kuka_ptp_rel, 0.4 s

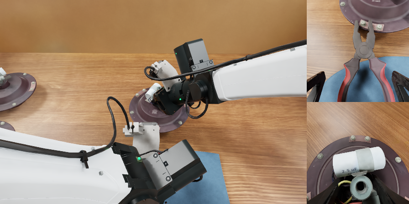R joints 25 109 64 -3 -15 -17, 415 -2 87, 47 52 -72, 75 -66 1, 39. L joints -62 95 42 -18 -42 -58, 241 33 65, 70 9 -71, 8 -100 -5, 92. Camera 1 -1 531, 67 3 -74, 3 -100 -1

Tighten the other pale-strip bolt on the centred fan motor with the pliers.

R: GRIP(30.6)
L: PTP_REL {A1 0.12, A2 -0.13, A3 0.06, A4 -0.12, A5 0.36, A6 -0.07}
L: GRIP(92.9)
